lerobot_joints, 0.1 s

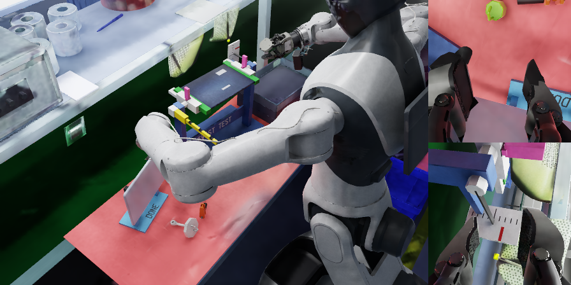R joints -8 -10 2 -104 -106 0 -36, 460 -198 334, 45 86 -25, 11 23 97, 36. L joints 3 -23 11 -92 143 -39 63, 349 313 138, -17 -34 -93, -47 86 -22, 44. Camera -311 890 1140, 49 -52 -69, -73 -69 0
{"right_j1.pos": -8.0, "right_j2.pos": -10.2, "right_j3.pos": 2.3, "right_j4.pos": -104.0, "right_j5.pos": -106.5, "right_j6.pos": 0.3, "right_j7.pos": -35.8, "right_grip.pos": 30, "left_j1.pos": 3.0, "left_j2.pos": -22.6, "left_j3.pos": 11.1, "left_j4.pos": -92.0, "left_j5.pos": 142.7, "left_j6.pos": -39.0, "left_j7.pos": 62.7, "left_grip.pos": 36}

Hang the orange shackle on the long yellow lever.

{"right_j1.pos": -8.0, "right_j2.pos": -10.2, "right_j3.pos": 2.3, "right_j4.pos": -104.0, "right_j5.pos": -106.5, "right_j6.pos": 0.3, "right_j7.pos": -35.8, "right_grip.pos": 30, "left_j1.pos": 3.8, "left_j2.pos": -21.3, "left_j3.pos": 11.6, "left_j4.pos": -95.2, "left_j5.pos": 142.9, "left_j6.pos": -42.1, "left_j7.pos": 59.6, "left_grip.pos": 36}
